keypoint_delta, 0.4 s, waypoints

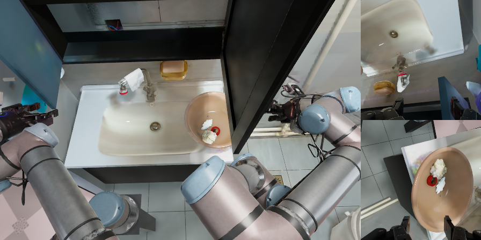R 337 780 448, -47 82 32, -80 -55 24, 54. L -466 617 387, 30 59 75, -93 0 38, 72. Camera 1008, -2 88 48, 100 2 0

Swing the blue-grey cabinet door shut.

R500500500504503499497498501 L506499531495499502503499500
